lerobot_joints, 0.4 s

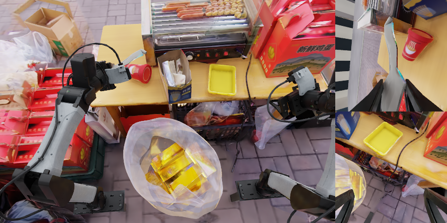R joints -22 67 92 -78 -26 -39, 257 -372 241, 66 21 -72, 40 -91 10, 97. L joints -14 86 88 -31 3 72, 440 229 235, 83 -27 -49, -54 -19 -82, 30. Camera -87 42 816, 48 -1 -88, -7 -100 -2
{"right_j1.pos": -22.1, "right_j2.pos": 66.9, "right_j3.pos": 91.6, "right_j4.pos": -78.3, "right_j5.pos": -26.2, "right_j6.pos": -39.2, "right_grip.pos": 99, "left_j1.pos": -14.2, "left_j2.pos": 85.9, "left_j3.pos": 88.0, "left_j4.pos": -31.3, "left_j5.pos": 3.2, "left_j6.pos": 71.7, "left_grip.pos": 31}

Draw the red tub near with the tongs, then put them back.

{"right_j1.pos": -22.1, "right_j2.pos": 66.9, "right_j3.pos": 91.6, "right_j4.pos": -78.3, "right_j5.pos": -26.2, "right_j6.pos": -39.2, "right_grip.pos": 100, "left_j1.pos": -16.7, "left_j2.pos": 90.8, "left_j3.pos": 98.1, "left_j4.pos": -42.9, "left_j5.pos": 14.7, "left_j6.pos": 61.4, "left_grip.pos": 0}
